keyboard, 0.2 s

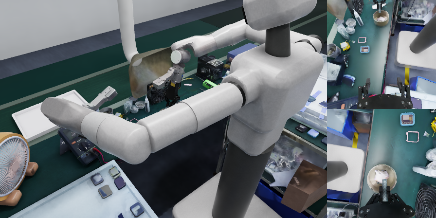R 30 772 983, -21 95 -23, -74 0 67, 10. L -206 695 706, 40 79 47, 75 1 -66, 70. Camera 847, 0 63 78, 100 0 0

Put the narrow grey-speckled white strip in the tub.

R> a6 f24 s9 e2 x10
